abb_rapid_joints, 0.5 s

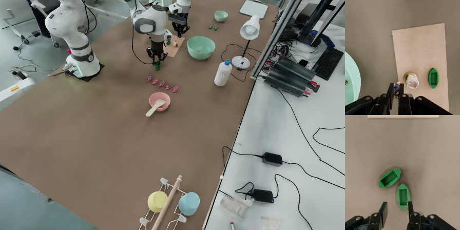R joints 8 11 24 -147 -11 155 -57, 363 -275 54, -3 -1 -100, 98 18 -3, 37. L joints -36 33 -19 -102 13 131 29, 395 1 112, -3 0 -100, -100 0 3, 11. Camera 861 -1142 883, -21 53 -82, 89 45 6
T_ROB_R: MoveAbsJ [8.4,11.4,24.4,-146.7,-11.5,155.0,-56.9], vmax, fine, tool0;
T_ROB_R: g_MoveTo 36.7;
T_ROB_L: MoveAbsJ [-36.2,32.9,-19.3,-101.6,12.6,131.2,29.3], vmax, fine, tool0;
T_ROB_L: g_MoveTo 11.4;

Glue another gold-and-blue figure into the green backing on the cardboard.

T_ROB_R: MoveAbsJ [8.5,12.2,23.5,-146.9,-13.4,157.4,-56.6], vmax, fine, tool0;
T_ROB_R: g_MoveTo 36.8;
T_ROB_L: MoveAbsJ [-37.8,30.9,-18.2,-110.2,14.3,138.5,24.4], vmax, fine, tool0;
T_ROB_L: g_MoveTo 0.0;
